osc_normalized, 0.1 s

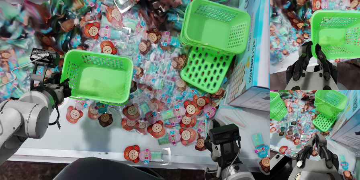R 377 -164 193, 75 52 -41, 57 -82 0, 0. L 326 285 205, 58 5 -82, 21 -97 9, 8. Camera 194 6 1129, 20 8 -98, 37 -93 0

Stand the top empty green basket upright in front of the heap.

[0.001, 0.002, 0.001, 0.000, 0.000, 0.000, 1.00, -0.142, 0.079, -0.057, 0.004, 0.007, 0.022, 1.00]
